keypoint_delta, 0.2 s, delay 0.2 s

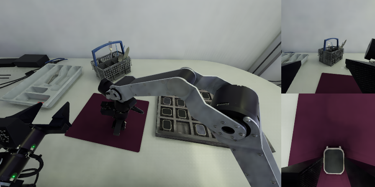R -99 460 242, -21 98 2, 8 0 100, 39. L -287 279 211, 0 4 100, 100 -2 0, 88. Camera 481, 0 73 69, 100 1 0

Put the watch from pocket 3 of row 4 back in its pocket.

R522451507500501515506501491
